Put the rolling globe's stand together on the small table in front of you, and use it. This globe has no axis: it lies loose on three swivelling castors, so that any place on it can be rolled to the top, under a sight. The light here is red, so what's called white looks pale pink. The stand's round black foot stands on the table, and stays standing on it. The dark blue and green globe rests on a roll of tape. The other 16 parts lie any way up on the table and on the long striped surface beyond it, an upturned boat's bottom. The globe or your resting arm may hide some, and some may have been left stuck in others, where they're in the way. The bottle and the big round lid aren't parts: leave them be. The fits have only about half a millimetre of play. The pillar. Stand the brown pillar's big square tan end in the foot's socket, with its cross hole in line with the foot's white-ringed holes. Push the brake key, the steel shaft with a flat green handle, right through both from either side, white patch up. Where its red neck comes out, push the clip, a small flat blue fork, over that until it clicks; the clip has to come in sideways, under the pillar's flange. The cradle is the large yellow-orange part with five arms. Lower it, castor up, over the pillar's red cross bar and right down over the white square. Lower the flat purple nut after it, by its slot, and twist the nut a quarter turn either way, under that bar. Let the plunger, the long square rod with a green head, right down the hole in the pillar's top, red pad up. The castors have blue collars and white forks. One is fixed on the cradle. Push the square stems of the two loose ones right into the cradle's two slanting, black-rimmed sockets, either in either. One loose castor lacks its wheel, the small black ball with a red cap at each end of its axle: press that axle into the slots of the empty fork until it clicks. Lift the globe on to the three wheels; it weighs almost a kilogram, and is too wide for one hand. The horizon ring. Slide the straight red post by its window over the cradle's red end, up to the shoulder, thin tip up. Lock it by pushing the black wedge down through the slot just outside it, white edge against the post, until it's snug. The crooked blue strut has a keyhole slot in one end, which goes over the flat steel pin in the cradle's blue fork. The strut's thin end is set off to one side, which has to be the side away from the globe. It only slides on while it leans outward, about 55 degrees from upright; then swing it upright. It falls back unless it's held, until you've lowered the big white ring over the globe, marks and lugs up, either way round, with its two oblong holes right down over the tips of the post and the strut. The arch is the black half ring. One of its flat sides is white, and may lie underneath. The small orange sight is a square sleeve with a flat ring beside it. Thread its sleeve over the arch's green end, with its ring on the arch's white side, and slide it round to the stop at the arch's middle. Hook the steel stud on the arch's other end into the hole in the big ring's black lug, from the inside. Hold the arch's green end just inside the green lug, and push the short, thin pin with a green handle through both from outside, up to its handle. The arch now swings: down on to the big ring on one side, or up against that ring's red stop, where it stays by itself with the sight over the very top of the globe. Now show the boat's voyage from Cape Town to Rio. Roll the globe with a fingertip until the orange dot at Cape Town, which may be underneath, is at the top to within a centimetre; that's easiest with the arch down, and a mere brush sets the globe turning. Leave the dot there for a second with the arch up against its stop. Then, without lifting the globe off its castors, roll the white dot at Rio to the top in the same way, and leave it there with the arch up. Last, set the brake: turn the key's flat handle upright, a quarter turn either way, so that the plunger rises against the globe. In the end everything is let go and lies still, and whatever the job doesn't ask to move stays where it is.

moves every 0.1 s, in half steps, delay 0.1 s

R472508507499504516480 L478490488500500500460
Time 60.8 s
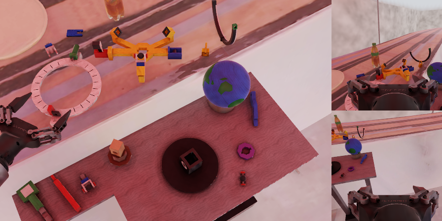C564 R660670273474558577595501531102e617642153 L438668343540527588591500458102e400676190

R444514516500506531480 L456478477500500500460
R410526521499508547485 L429470468500498500468e476440457
R393530526499510557500e480490478 L419466464500498500487e471426448
R380534530498510561500e478486475 L425474467
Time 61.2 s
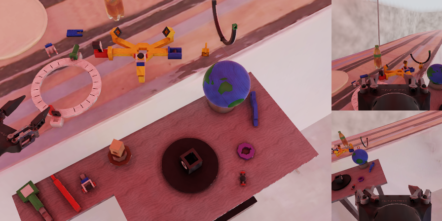C564 R648672277465549580593525526083e614645152 L429663338541526588591499458062e398670185

R377546523494510562500 L436478471
R373542526496510564500 L458492477e490450467
R374534530498512565500e471518484 L473504482498498502500e486444469
R373532532500512565500e476508485 L501528486493498503500
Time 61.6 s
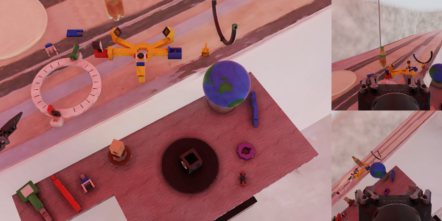C564 R625679283454531583574565517083e608647148 L419660332540526588591500458060e396660178

R371540526498510565500 L520538492
R373538526498510565500 L547558491494500501500e501476482
R373532532500510565500e484522499 L559570491491500502500e495472485
R373530532500510565500e495516505 L573584490491500504500
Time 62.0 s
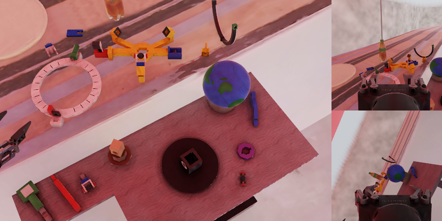C564 R601686289452509587539592512083e602653146 L423669331538531587592500460060e396656175

R368538527495508566500 L580588489491500502500
R372534528497510567500 L584590488490500500500
R375530533500512565500e460568519 L582590489489500502500
R388526531501512559500e463562523 L584590488489500502500e490514518
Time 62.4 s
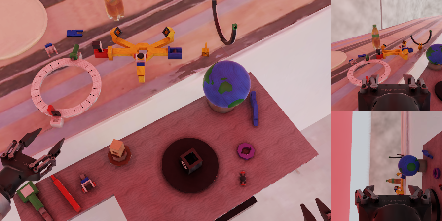C564 R577693296460490591494599509083e596661147 L437688329535538585592500462060e396656175

R395526524499508555500 L583588490491500502500
R423522520500508543500 L582590489491500502500
R442516515500506531500 L578592489490498500500
R474508509499504514500e492516511 L567586489490498500500
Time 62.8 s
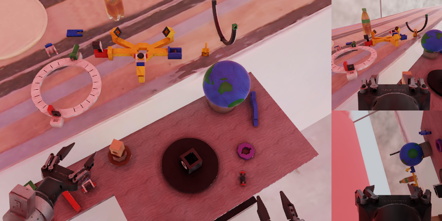C564 R558697300471478593462592510083e587672151 L452706327533544583593500463060e395661179

R491504504e513502507 L561578491491500502500
L544560494493500503500
L534548494494498501500
L515526497
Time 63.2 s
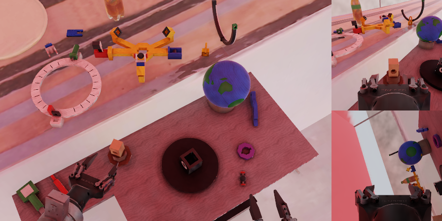C564 R556698301473477594459590510083e586674152 L463719326532548581593500463060e398668184

L507512497e492498509
Le489494506
hold
hold
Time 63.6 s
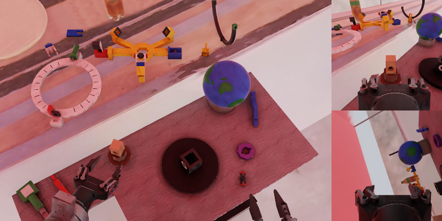C564 R556698301473477594459590510083e586674152 L465721326532549581593500464060e398670185

hold
L506520513
L509536526
L506530522
L504524519498498500500
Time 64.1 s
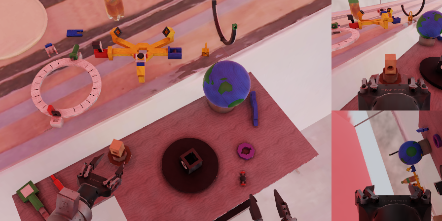C564 R556698301473477594459590510083e586674152 L466725329532549581593499464060e398673188

L508522522
L508522520e499518528
L505520515e493512525
L504512511
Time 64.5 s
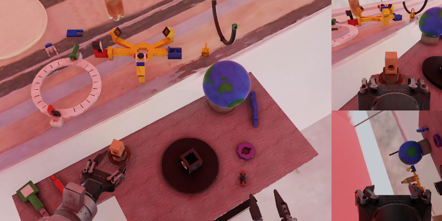C564 R556698301473477594459590510083e586674152 L467729332531550581594499465060e399677192

L504510511
L504508511
L504508513
L504510511
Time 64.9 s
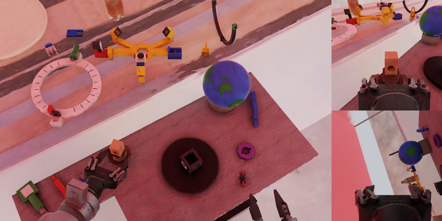C564 R556698301473477594459590510083e586674152 L468731335531550581593499464060e399679195

L502510509e492504519
L501508504498500502460e491500515
L500502502500500500460
L500500500500500500460
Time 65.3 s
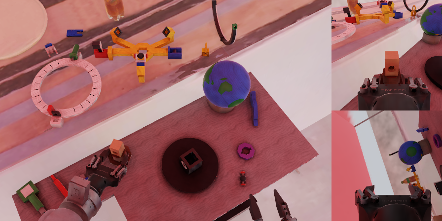C564 R556698301473477594459590510083e586674152 L469732336531550581593499464045e399680198

L500500500500500500461
L502500500500500500461
L500500500500500500461
hold
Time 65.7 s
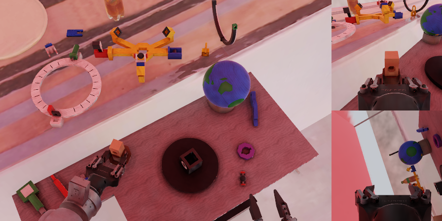C564 R556698301473477594459590510083e586674152 L469732336531550581593499465040e399680198

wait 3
L499474494
L498448489
L519430487500506488490
L535430486500508478490
Re515496505 L555442480499514465490
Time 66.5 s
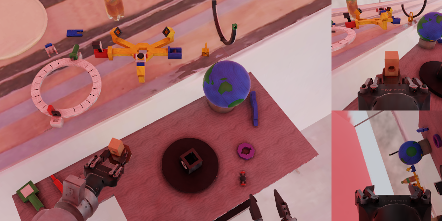C564 R556698301473477594459590510083e587674152 L470724334535550579593493463040e397677196

Re517496505 L574446478499518455490e484484499
L582452475498520447490e491494504
L589456472497522442490
L591456471497522442490
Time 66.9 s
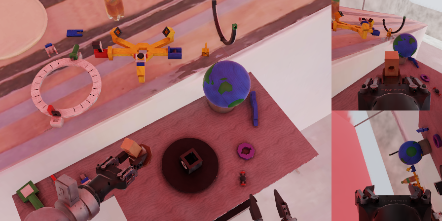C564 R556698301473477594459590510083e589673152 L487712328561534572579462451040e396676196

L593454471497522440490
R474500507500488502500 L593454471495524440490
R448500514500478502500 L591458473495524440490
R424500524500466500500 L582462477496520446490
